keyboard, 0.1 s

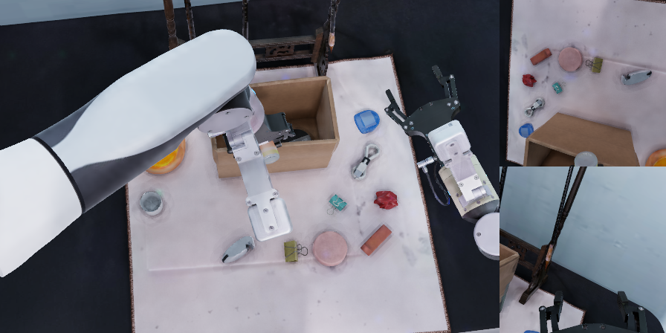R 254 853 445, -35 3 94, 86 -38 33, 69. L 21 816 337, 23 97 13, -93 25 -27, 27. Camera 999, 0 94 35, 100 0 0

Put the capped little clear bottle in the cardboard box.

L> d10 w10 e1 l1 x27
